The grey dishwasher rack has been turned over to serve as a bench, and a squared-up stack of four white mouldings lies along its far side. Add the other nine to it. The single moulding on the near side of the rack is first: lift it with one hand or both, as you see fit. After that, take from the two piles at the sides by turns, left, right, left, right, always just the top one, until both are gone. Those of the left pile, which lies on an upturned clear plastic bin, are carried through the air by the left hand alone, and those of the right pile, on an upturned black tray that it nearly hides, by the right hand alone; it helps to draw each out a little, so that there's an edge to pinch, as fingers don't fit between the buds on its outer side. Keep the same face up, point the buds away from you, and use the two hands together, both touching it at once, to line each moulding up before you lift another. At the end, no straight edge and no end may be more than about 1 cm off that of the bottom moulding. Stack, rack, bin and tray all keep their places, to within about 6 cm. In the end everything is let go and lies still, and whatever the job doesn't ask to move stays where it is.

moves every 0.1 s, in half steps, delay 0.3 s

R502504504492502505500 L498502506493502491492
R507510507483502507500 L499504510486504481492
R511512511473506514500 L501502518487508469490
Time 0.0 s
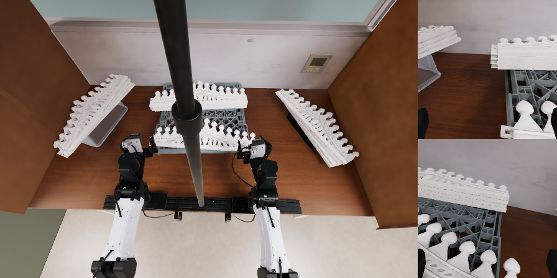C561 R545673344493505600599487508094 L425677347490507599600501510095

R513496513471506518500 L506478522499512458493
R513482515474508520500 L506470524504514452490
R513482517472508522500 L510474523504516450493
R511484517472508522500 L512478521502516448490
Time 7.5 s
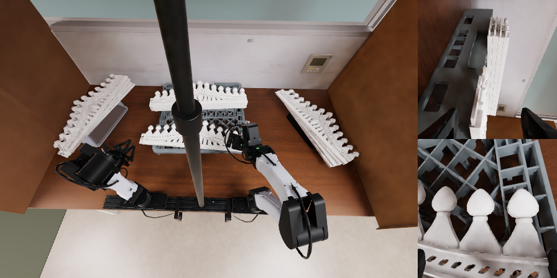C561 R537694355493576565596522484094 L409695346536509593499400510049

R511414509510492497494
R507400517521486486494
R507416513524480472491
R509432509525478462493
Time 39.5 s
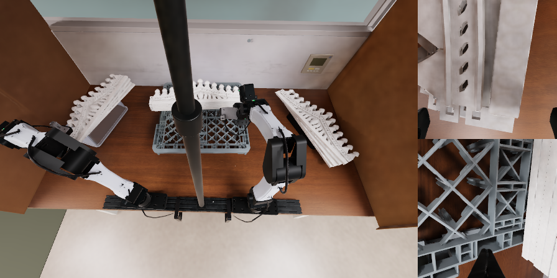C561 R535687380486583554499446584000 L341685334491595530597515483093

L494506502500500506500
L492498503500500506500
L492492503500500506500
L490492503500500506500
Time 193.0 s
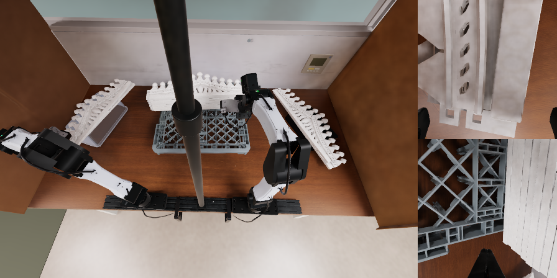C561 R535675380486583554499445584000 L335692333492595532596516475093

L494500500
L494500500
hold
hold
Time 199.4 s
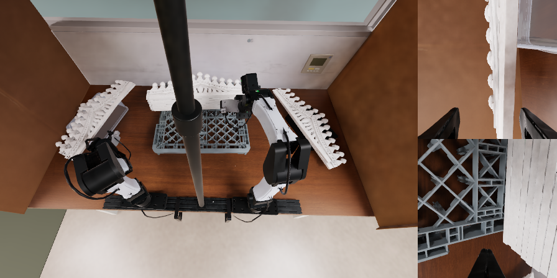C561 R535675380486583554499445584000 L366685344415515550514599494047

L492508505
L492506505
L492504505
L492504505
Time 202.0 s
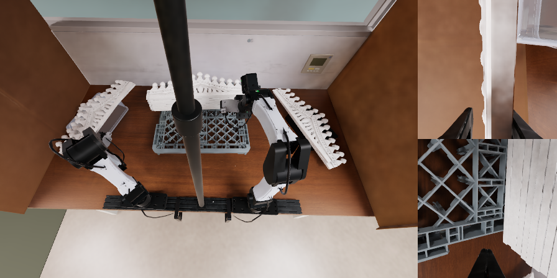C561 R535675380486583554499445584000 L353690346413509549509600496020

L502508500
L502486500502500502490
L502466500508500505490
L504432500517500513490
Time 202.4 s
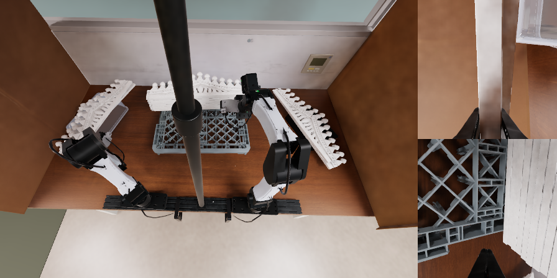C561 R535675380486583554499445584000 L353690346413509549508600496013

L506404502524500518490
L510370503529502516490
L514344503533504511490
L512358505537502513490
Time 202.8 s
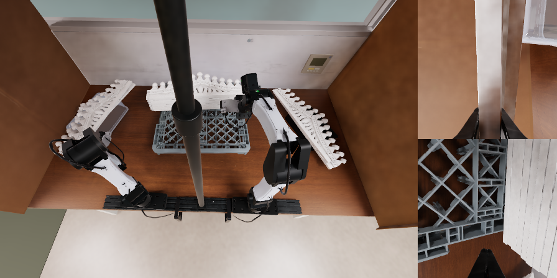C561 R535675380486583554499445584000 L353687346413507549506600496013

L511338511543504515490
L511338515543504509490
L523338516541508509490
L519354514545506512490
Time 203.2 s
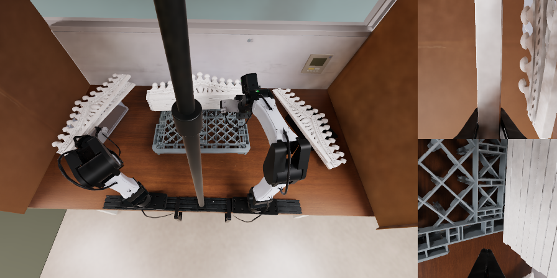C561 R535675380486583554499445584000 L355675346414505550505600498013

L523370514543508511490
L534406517534512503490
L546420524530516504490
L563420533533522505490
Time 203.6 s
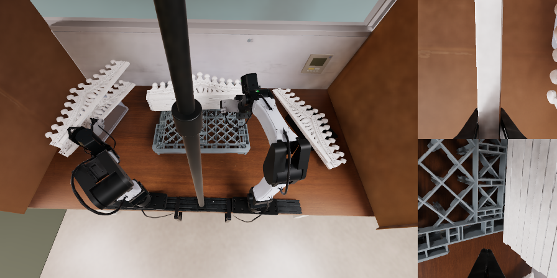C561 R535675380486583554499445584000 L357662348416501554503600504013

L575426538532528503490
L569436530530524502490
L571446530528526500490
L577458532524528498490
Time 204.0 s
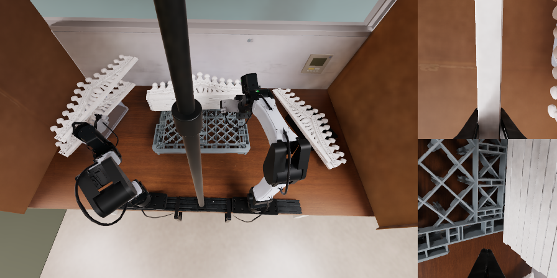C561 R535675380486583554499445584000 L364658353421500561504600505013

L583464533522530496490
L587466533522532494490
L587466533522532494490
L585466531521530492490
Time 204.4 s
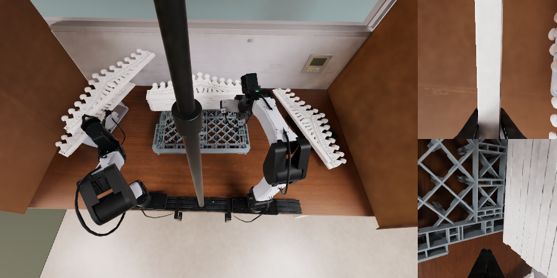C561 R535675380486583554499445584000 L376655361432497573504600507013

L585468531521532492490
L585466531519532492490
L583468529519530490490
L585468531517532493490
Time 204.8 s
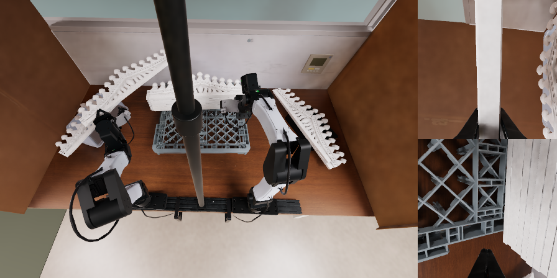C561 R535675380486583554499445584000 L388655367444497583505600506013

L583470535515532493490
L581472537511530493490
L583466539512532495490
L584456541514532497490
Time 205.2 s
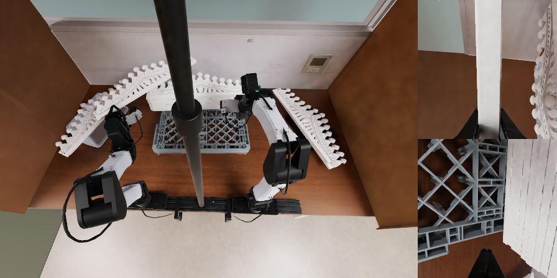C561 R535675380486583554499445584000 L401656373458498591506600505013

L582448543516532499490
L582446543516532499490
L584444543518532499490
L584440543518532497490
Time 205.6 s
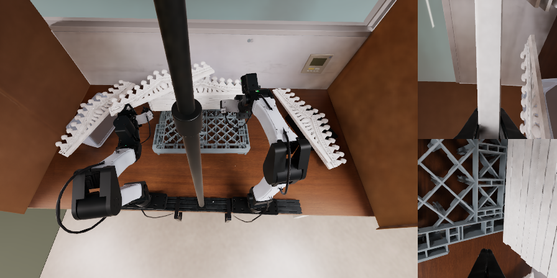C561 R535675380486583554499445584000 L415660380476504597505600497013

L586440545518534497490
L588442545516534497490
L586444543516532497490
L563442529518524495490
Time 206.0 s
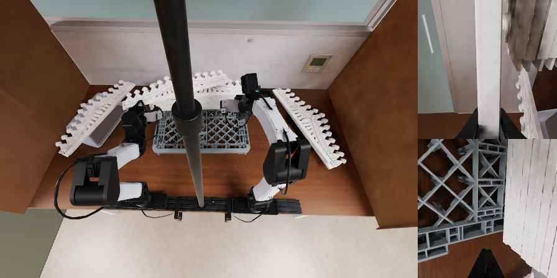C561 R535675380486583554499445584000 L426661386490506599502600494013

L552444524517520493490
L548446522517520493490
L552448524515520493490
L552452522515520493490
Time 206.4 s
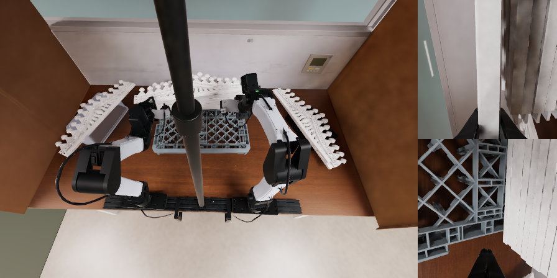C561 R535675380486583554499445584000 L436662392504508600498600493013

L548452518513518493490
L537454511513514493490
L529458506513512493490
L522466502513510491490
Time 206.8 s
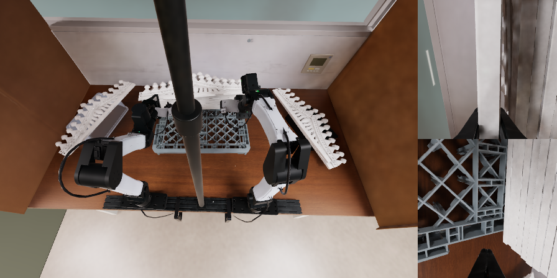C561 R535675380486583554499445584000 L441662395510507599497600493013

L520472502513508493490
L520476500511508491490
L518482499511506491490
L516482497509506491490
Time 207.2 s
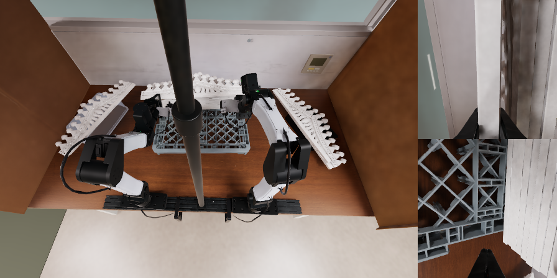C561 R535675380486583554499445584000 L443662396513506599497600495013

L514482495507506491490
L511480493507506491490
L511480493507506491490
L511480493507506491490
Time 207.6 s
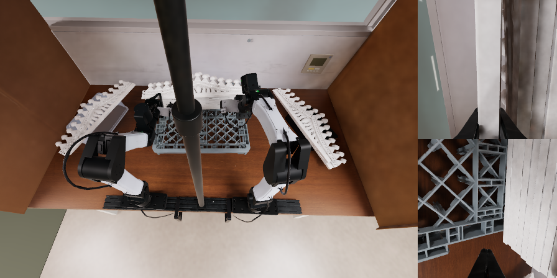C561 R535675380486583554499445584000 L443663397514504599496600496013

L511480493507504491490
L509482493505504492490
L506486496503502492490
L502486496503500492490
L500486496503498494490
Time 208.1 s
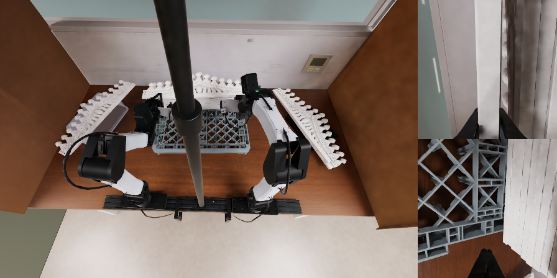C561 R535675380486583554499445584000 L445662397516503599497600498013

L500486496
L498488498
L496488498
L494490498
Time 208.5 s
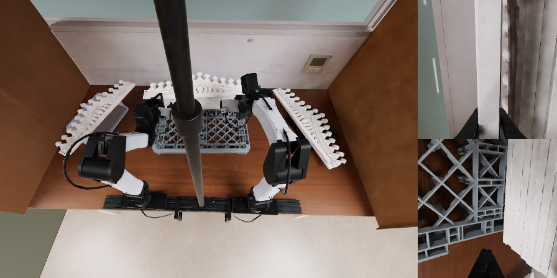C561 R535675380486583554499445584000 L445662397517502598500600498013

L496494500
L496498500
hold
hold
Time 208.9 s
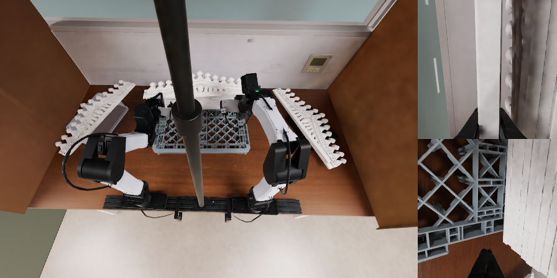C561 R535675380486583554499445584000 L446661396517501598500600499013

hold
hold
hold
hold
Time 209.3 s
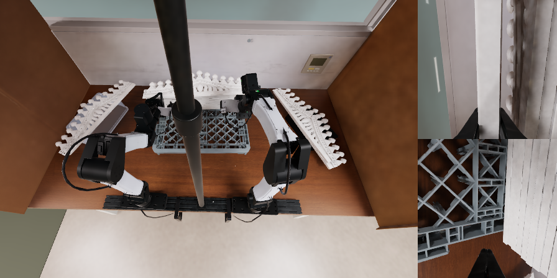C561 R535675380486583554499445584000 L445660396517501599500600499013

L500510500
L502522500500502502490
L502532502
L502548504492502503490
L502560506490502503490
L502558504490502503490
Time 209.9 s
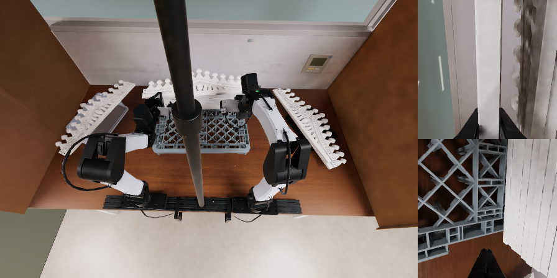C561 R535675380486583554499445584000 L445659396516497599501600503013

L500548506490502503490
L500540504490502503490
L502532504492502503534
L502530504494502502534
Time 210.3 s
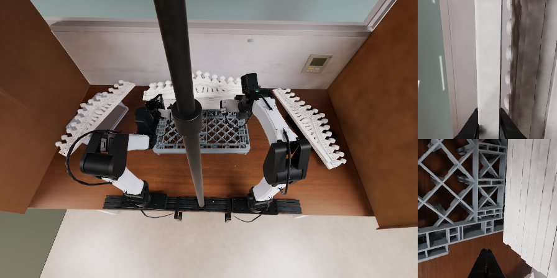C561 R535675380486583554499445584000 L445663396516497599501600503013

L500536506490502505523
L502540506489502507500
L502536504491502507500
L504528502493502507500
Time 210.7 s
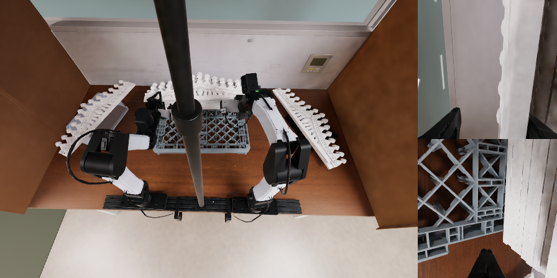C561 R535675380486583554499445584000 L445662396516496599503600504045

L503524482493502507500
L503518462494502504500
L503512442
L503492434500500502500
